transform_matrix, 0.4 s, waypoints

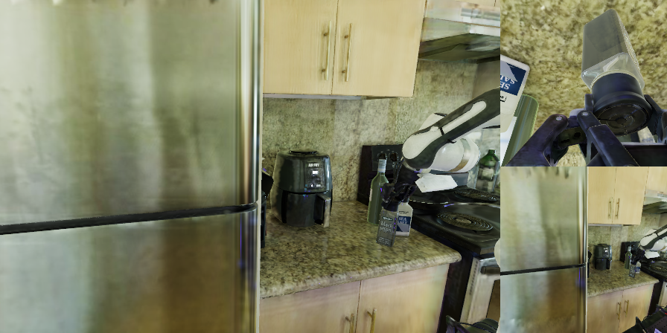R 438 -128 194, 39 0 -92, 6 100 3, 50. Camera -160 664 513, 90 -37 -21, -38 -92 0
matrix: -0.919 0.059 0.390 0.438 0.065 0.998 0.002 -0.128 -0.389 0.027 -0.921 0.194; gripper: 0.050

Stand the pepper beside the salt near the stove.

matrix: -0.886 0.288 0.363 0.432 0.266 0.958 -0.110 -0.291 -0.379 -0.001 -0.925 0.196; gripper: 0.009
